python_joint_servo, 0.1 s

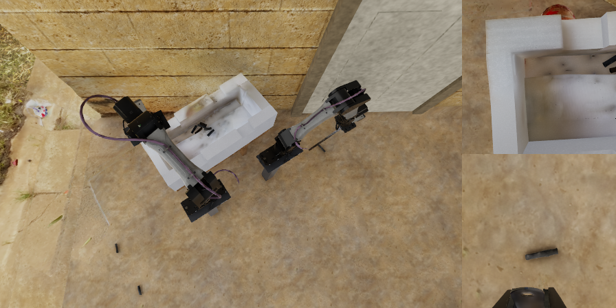R joints -96 136 64 8 0 0, -50 -654 343, -5 -43 -90, -99 11 0, 11. L joints 12 75 91 -79 7 12, 276 251 759, 47 -1 -88, -2 -100 1, 90. Camera -211 201 1585, 27 -17 -95, -54 -84 0
right.servo_j([-1.682, 2.367, 1.110, 0.134, 0.003, -0.002])
right.gripper.move(0.011)
left.servo_j([0.218, 1.303, 1.591, -1.383, 0.118, 0.205])
left.gripper.move(0.090)

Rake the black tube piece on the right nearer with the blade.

right.servo_j([-1.605, 2.176, 1.096, -0.193, 0.013, 0.033])
right.gripper.move(0.000)
